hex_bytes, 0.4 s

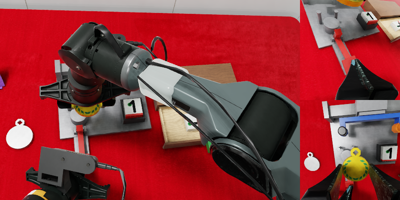R -55 589 311, -3 98 17, 99 1 13, 55. L -56 657 202, 31 60 74, 95 -20 -23, 0. Camera 690, 11 87 48, 99 -13 0

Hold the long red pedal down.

81B77F8E58027FE7BE957800800800800800800FFF
